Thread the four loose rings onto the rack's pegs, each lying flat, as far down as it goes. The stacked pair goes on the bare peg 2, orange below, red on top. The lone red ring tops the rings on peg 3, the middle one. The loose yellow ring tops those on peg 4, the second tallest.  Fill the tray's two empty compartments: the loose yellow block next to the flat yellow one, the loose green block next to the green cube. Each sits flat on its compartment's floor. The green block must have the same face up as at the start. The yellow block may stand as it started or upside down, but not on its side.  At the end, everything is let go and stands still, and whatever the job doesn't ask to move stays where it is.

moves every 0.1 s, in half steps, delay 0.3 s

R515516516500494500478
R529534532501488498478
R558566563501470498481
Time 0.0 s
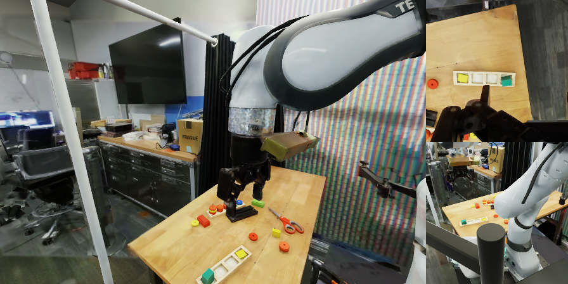C513 R518556335497600499426498433085e629469286

R579592592503456499491
R598610612503438499500
R606620617503428499500
R608624618503416499500
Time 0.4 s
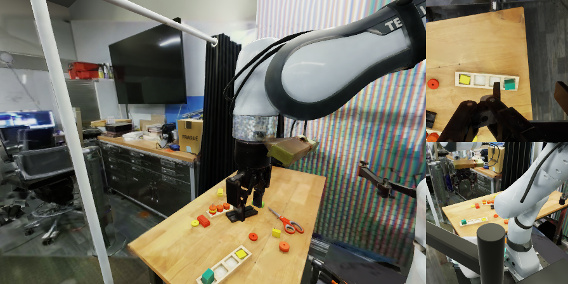C513 R523562339499600499431498427062e629468287

R606624617504408501500
R605624617504404501500
R603624616502402501500
R603626616502406501500
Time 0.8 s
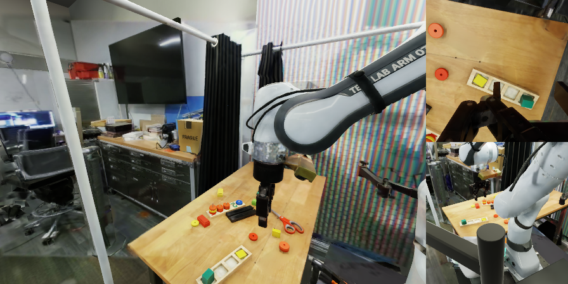C513 R538579356500600499461499408062e628467292

R600630617503410499500
R597636614503420499500
R594642611503428497500
R571630587501446496500
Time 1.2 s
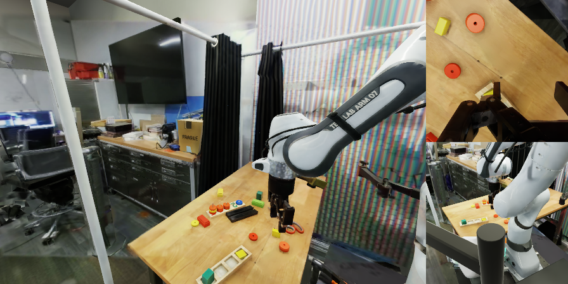C513 R554597372499600499508499400062e622464303

R548616566502462494500
R517576547502476494500
R501544532504486495500
R495518526503492499500
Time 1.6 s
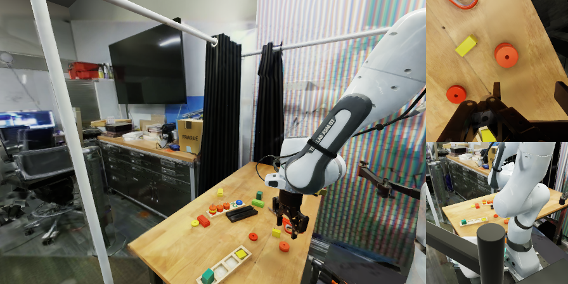C513 R567615384498600499540500408062e608463319

R493502521
R494496517
R495494515
R496496511
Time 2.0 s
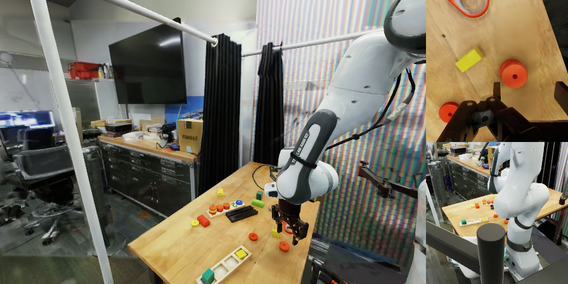C513 R569624387502600498546498411062e597466328

R498498506
hold
hold
hold
